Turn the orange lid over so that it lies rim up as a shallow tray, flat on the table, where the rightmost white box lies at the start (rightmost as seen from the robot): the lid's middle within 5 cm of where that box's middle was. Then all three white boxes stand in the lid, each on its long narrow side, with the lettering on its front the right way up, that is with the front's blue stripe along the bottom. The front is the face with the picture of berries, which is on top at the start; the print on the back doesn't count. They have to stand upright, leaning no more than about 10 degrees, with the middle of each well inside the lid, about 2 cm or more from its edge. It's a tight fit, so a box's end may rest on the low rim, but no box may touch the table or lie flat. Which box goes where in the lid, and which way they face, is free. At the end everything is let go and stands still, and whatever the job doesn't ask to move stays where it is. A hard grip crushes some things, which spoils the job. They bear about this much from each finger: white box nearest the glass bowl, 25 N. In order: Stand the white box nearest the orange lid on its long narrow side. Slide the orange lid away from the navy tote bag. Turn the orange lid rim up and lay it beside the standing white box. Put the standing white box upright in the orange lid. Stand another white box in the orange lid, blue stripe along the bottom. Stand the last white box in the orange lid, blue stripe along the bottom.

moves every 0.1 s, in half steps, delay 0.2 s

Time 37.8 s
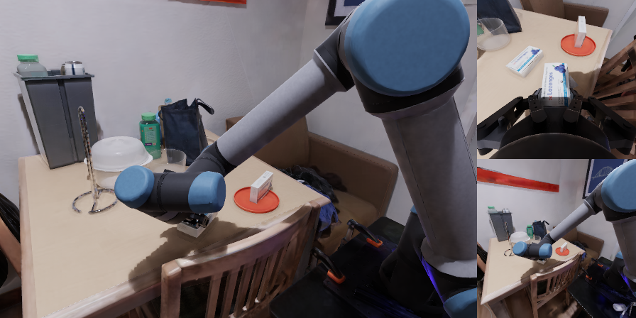C525 R477619408527575561590502457059

R527460526447542570500
R526462525448542568500
R526468525446542568500
R526472525446542568500
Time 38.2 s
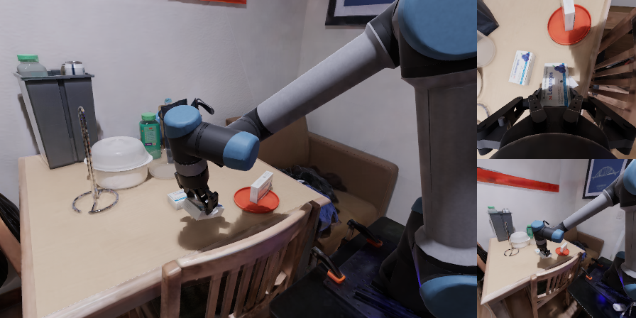C525 R481610412505595532574518435059

R526480525445542569500
R526482525447542570500
R526486525448540568500
R526488525449540567500
